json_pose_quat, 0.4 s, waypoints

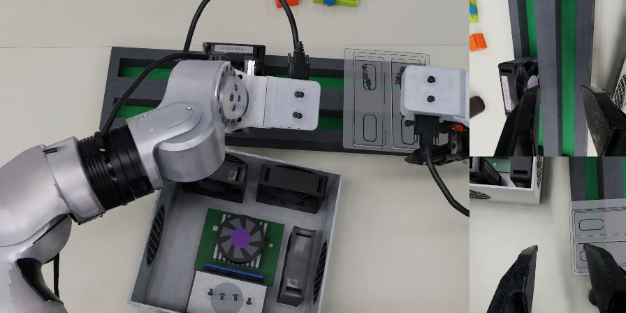R 327 -149 146, 4 46 -89, 100 -9 0, 38. L 374 28 126, 37 -27 -89, -91 6 -40, 32. Camera 89 35 721, 34 1 -94, 4 -100 0
{"right": {"position": [0.327, -0.149, 0.146], "rotation": [0.160, -0.716, -0.657, -0.174], "gripper": 0.038}, "left": {"position": [0.374, 0.028, 0.126], "rotation": [0.050, -0.645, 0.726, -0.232], "gripper": 0.032}}

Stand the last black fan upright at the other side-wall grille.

{"right": {"gripper": 0.037}, "left": {"position": [0.436, 0.059, 0.123], "rotation": [0.107, -0.656, 0.703, -0.253]}}
